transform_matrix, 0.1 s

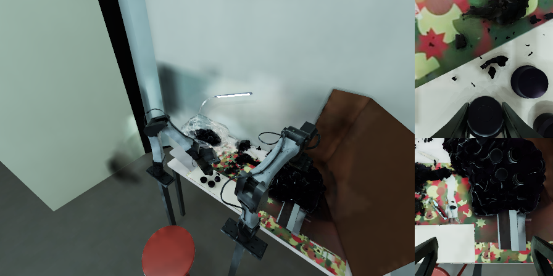R 279 -351 326, 49 1 -87, 1 -100 -1, 98. L 209 53 37, 37 -19 -91, -43 -90 2, 33. Camera -382 -388 881, 63 49 -61, 62 -79 0
right matrix: 0.870 0.007 0.493 0.279 0.001 -1.000 0.013 -0.351 0.493 -0.011 -0.870 0.326; gripper: 0.098
left matrix: 0.824 -0.426 0.374 0.209 -0.379 -0.905 -0.195 0.053 0.421 0.019 -0.907 0.037; gripper: 0.033

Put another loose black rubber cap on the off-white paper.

right matrix: 0.869 0.008 0.494 0.279 0.001 -1.000 0.014 -0.351 0.494 -0.011 -0.869 0.326
left matrix: 0.812 -0.402 0.423 0.215 -0.355 -0.916 -0.189 0.052 0.463 0.003 -0.886 0.038; gripper: 0.029
